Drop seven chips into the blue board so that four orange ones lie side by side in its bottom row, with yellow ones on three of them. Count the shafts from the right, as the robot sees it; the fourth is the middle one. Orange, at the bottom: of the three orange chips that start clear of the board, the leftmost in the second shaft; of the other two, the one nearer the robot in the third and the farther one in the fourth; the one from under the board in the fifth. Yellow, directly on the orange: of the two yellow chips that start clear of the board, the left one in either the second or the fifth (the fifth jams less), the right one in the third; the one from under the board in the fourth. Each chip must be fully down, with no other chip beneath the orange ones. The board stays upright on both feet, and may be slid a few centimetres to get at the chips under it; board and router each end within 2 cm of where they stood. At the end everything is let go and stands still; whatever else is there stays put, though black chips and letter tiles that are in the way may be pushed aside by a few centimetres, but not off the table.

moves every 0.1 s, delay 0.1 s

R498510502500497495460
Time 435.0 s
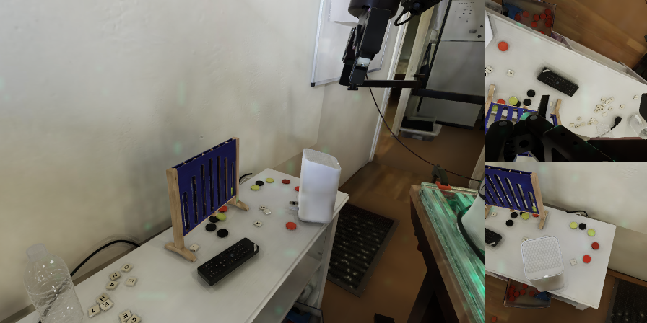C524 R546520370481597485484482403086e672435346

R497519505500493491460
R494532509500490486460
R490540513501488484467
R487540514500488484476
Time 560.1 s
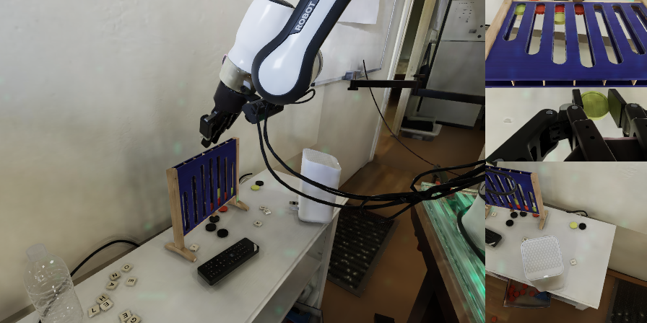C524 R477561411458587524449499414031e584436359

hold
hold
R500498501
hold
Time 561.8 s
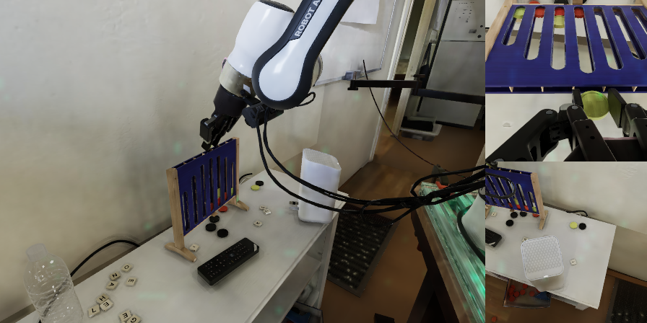C524 R477563411458587524449499414031e583437358

R499508503
R498507502
R498506502
R498506502
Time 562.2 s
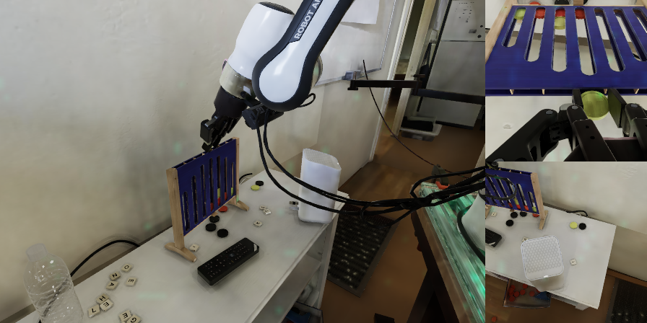C524 R478563411458587524449499414031e582437359

R498505502
R498504502
R498502501
hold
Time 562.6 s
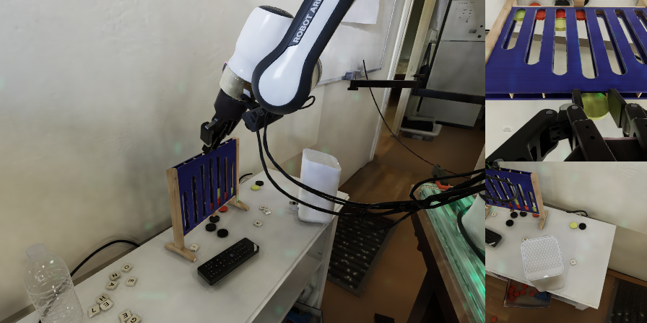C524 R477565411458587524449499414031e581438359

hold
hold
hold
hold
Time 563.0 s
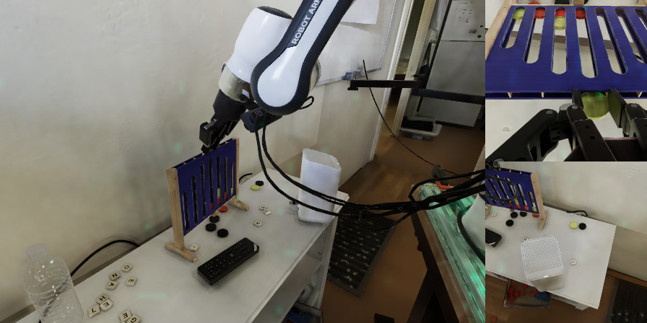C524 R477565411458587524449499414031e581438359

hold
R501500500500500500514
R501500500500500500512
R501500500500500500512
R501500500500500500505
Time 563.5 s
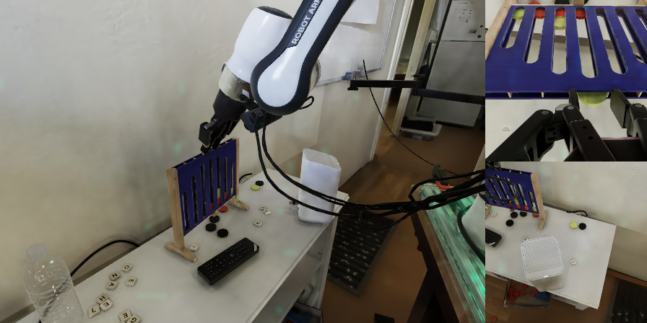C524 R477565411458587524449499414043e581438359

hold
hold
hold
hold
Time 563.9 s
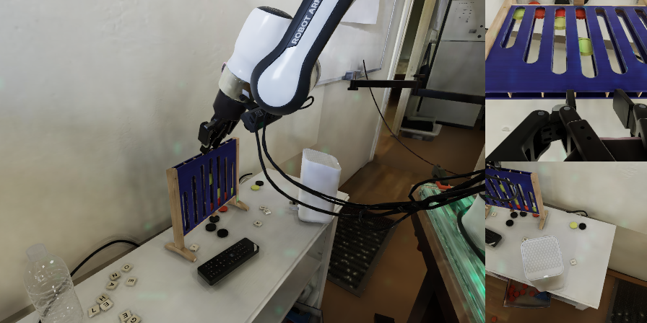C524 R477565411458587524449499414043e581438359

hold
hold
hold
hold
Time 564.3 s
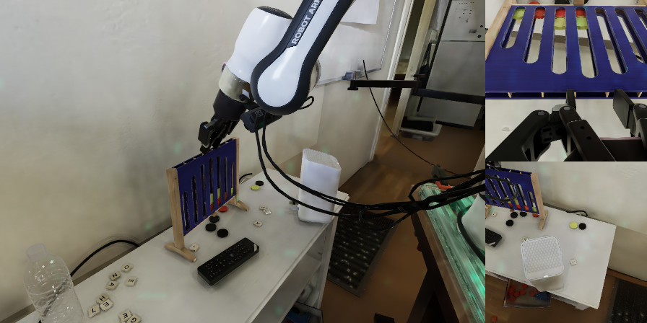C524 R477565411458587524449499414043e581438359

hold
R504498497498495496500
R507496493495491493500
R513492488493486488500
